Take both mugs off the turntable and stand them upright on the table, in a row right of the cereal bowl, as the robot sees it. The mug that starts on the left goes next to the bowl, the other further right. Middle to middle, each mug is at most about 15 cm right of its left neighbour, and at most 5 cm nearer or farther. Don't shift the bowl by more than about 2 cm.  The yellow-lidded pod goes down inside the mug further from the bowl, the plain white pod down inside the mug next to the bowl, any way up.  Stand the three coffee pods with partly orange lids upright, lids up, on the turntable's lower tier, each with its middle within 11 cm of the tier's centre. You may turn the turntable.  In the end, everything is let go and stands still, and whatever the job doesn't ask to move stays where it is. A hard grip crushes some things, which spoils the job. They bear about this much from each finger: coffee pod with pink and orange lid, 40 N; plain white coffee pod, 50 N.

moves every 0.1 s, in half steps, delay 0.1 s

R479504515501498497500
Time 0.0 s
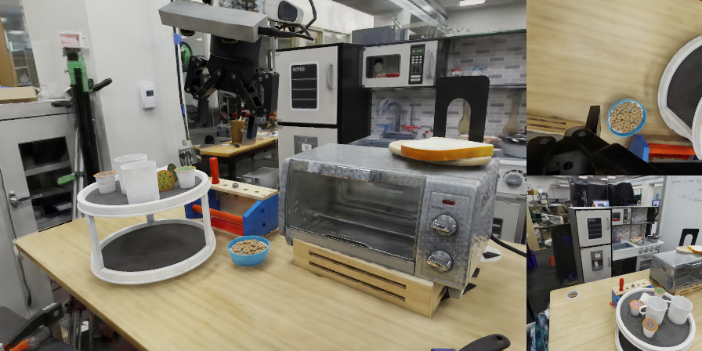C516 R483522393478597513413475542089e415414308

R459510532502498492500
R421516562503496486500
R391520583506496482500
R366522595508494479500
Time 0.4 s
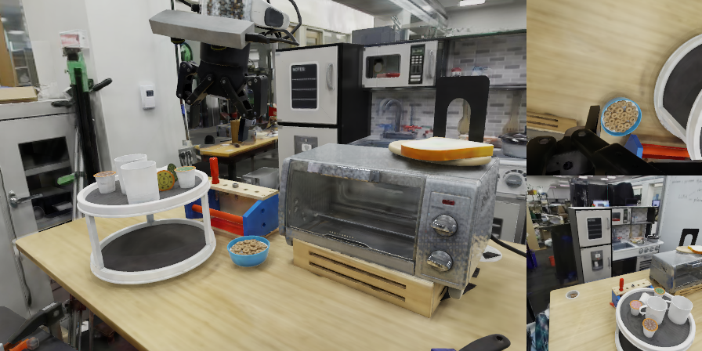C516 R477524398482597513411478539089e414414308

R355522600509494476500
R352522599510494475500
R355522597510496475500
R364522592509496476500
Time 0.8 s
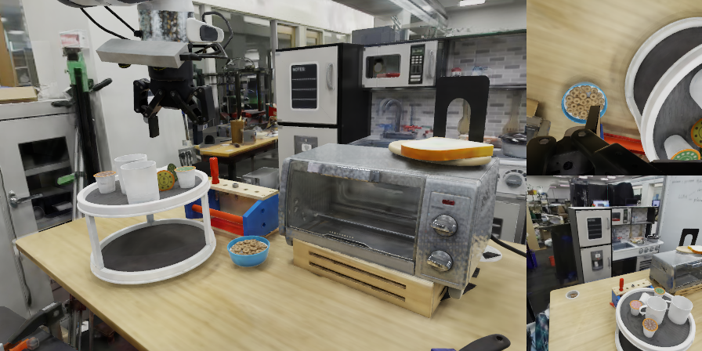C516 R455529415492599515407488534089e411414309

R375524590509496476500
R398524578506496480500
R418522569504498484500
R455516546504500491500
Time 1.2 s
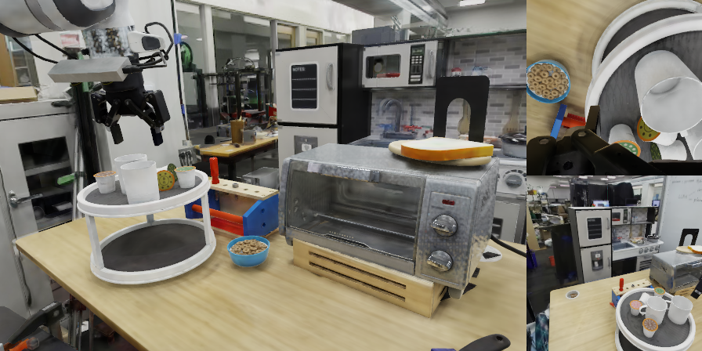C516 R435532428503598519404497530089e408414313

R484506531
R501500521
R507496515
R506494513
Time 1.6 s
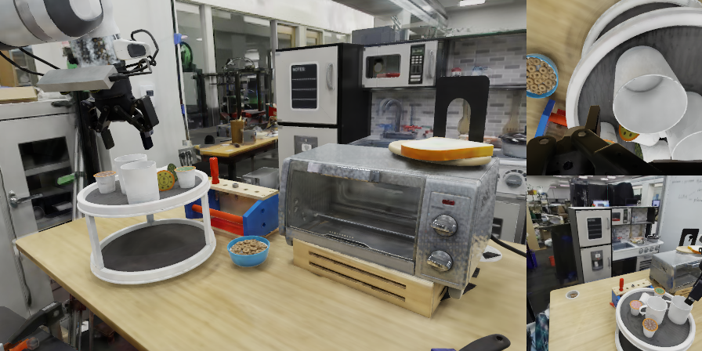C516 R430534431505598520404499529089e408414316

R507494512
R506496510
R504498507
R505500504
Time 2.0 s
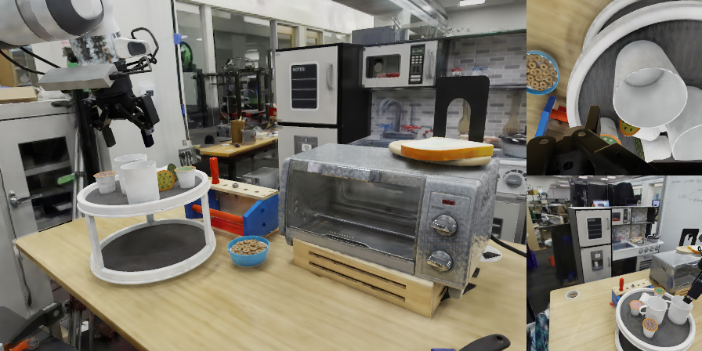C516 R431533432506598520404500530089e408414317

R503502501
hold
hold
hold
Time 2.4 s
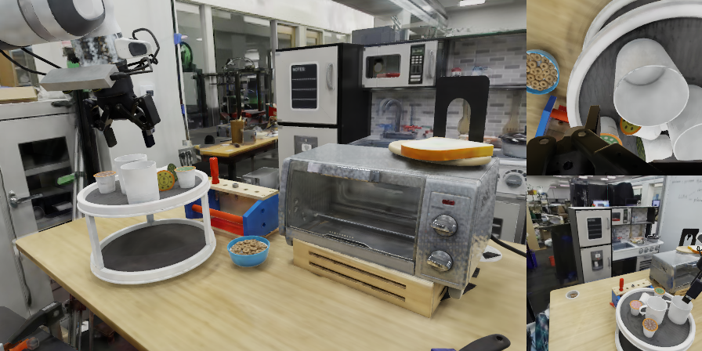C516 R431533433506598520405500530089e409414318

hold
R499520505
R497542511
R498564513
R498578513
R497580511
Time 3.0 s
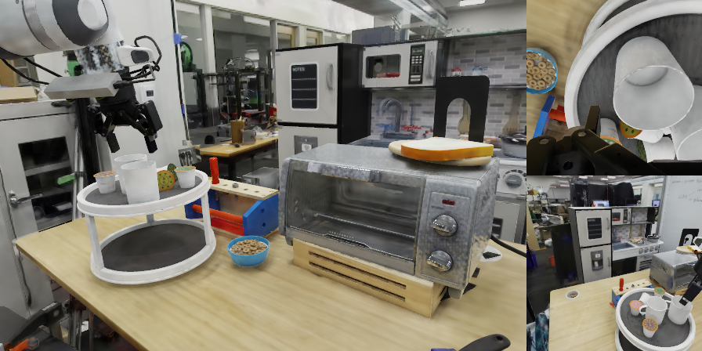C516 R431538434507598521405500530089e410414322

R497576511
R497552507
R495530503
R497510502
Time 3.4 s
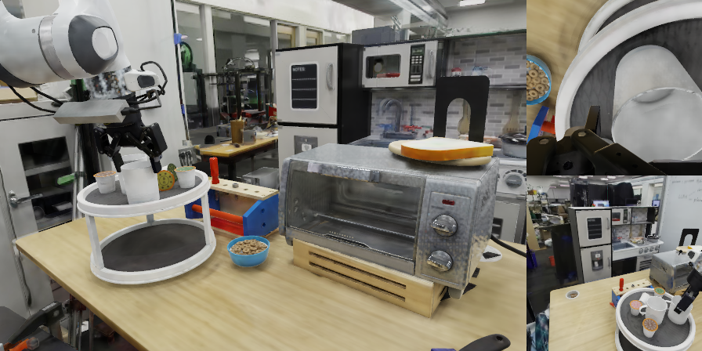C516 R432548436506598520405500530089e414415331

R497498502
R497494502
R496496500
R496498498
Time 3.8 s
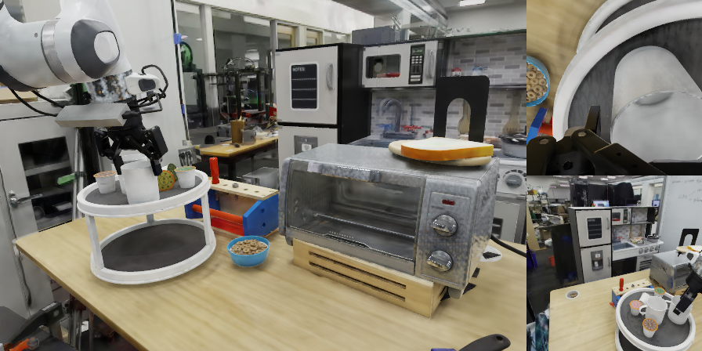C516 R432549436506598520405500530089e414415333

R498498497
hold
R501498497
R501498497
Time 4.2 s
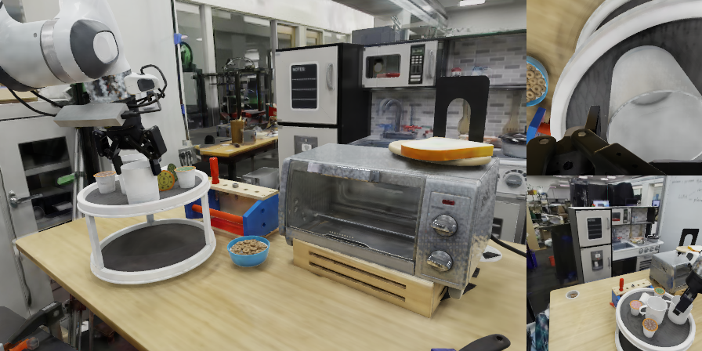C516 R431549436506598520405500530089e414415332

R501498497
R501498497
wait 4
R500500496
R500500496
R500500496
R500500496
R500500496
R500500496
hold
hold
hold
R500500500497500499468
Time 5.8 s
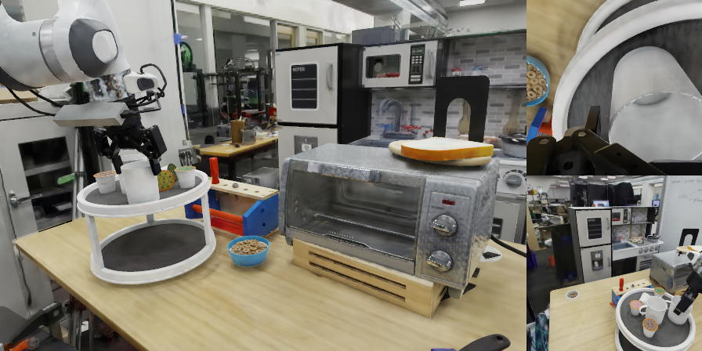C516 R431549436506598520405500530089e414415332

R500500500497500499468
R499500503500500500471
R500500504500500500480
R500500504500500500486
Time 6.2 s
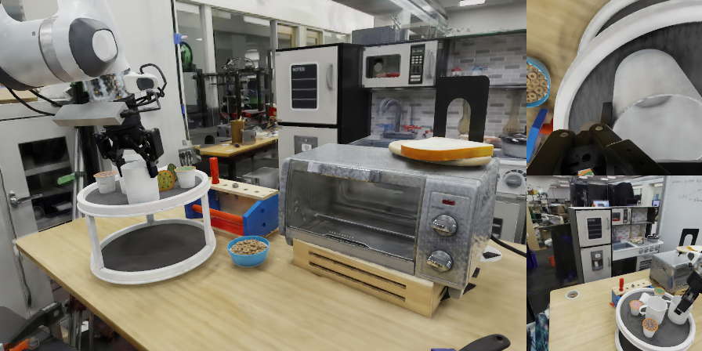C516 R431549435506598520405500530072e414415332

R500500504500500500486
R500500504500500500486
R500500504
R500500504
R500500504
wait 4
R500474496
R500446493
R530430454500504500490
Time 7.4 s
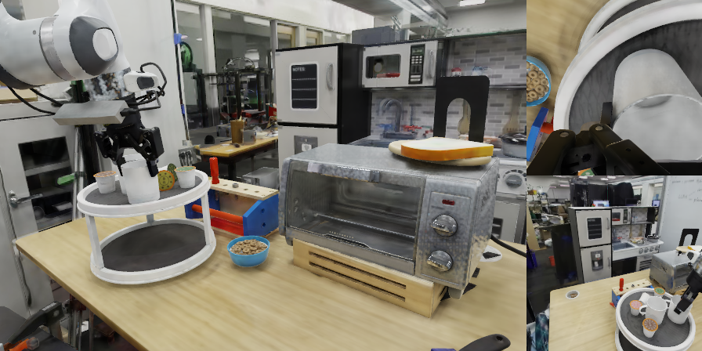C516 R432548436507598519405501530072e413415330

R559422415503510501490
R607454400503518501490
R643490397503526501490
R663526406504530502490
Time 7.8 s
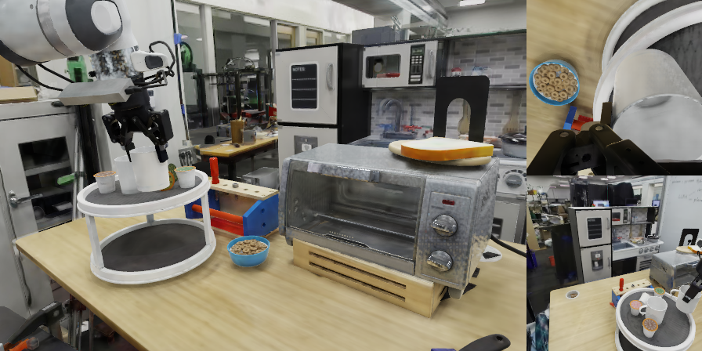C516 R445539427510598518408502540072e411414322

R670546418504530502490
R672554433505530501490
R675560441504530500490
R676562447503530498490
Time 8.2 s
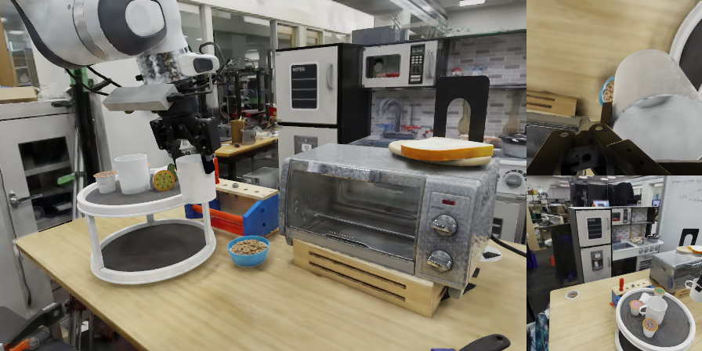C516 R469544415511598516416501555072e414414321

R679562452502530499490
R684562456502530499490
R688562458503530498490
R673580465503528498490
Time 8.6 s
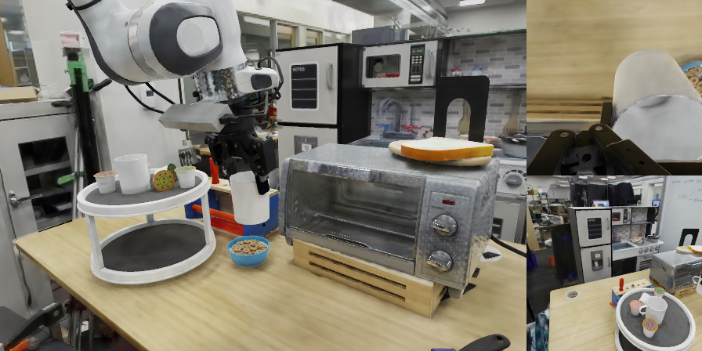C516 R498552404514598513430501571072e427416331

R656598471503526498490
R616622483502518499490
R586640492501512497490
R555646502
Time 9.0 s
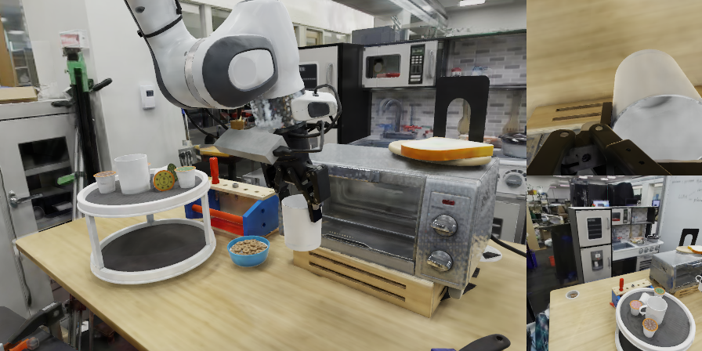C516 R515564399515598512439500580072e439422340

R533646508
R520624509
R519600507504496495490
R519572505504496495490
